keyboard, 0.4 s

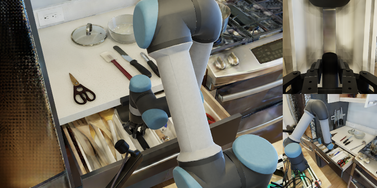R -14 1106 935, -3 100 6, 90 0 43, 25. Camera 982, 0 69 73, 100 0 0

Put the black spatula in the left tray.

> f1 s1 z15
